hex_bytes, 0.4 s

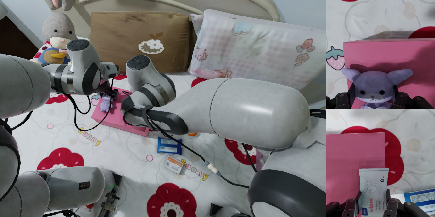R -84 726 295, -3 100 -5, 96 1 -29, 41. L -279 729 378, -3 100 -2, 96 2 -29, 61. Camera 867, 0 92 40, 100 0 0

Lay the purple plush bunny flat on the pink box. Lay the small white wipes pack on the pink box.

7FB7FC8507FF8097F8FE07F78048198097FA815C35
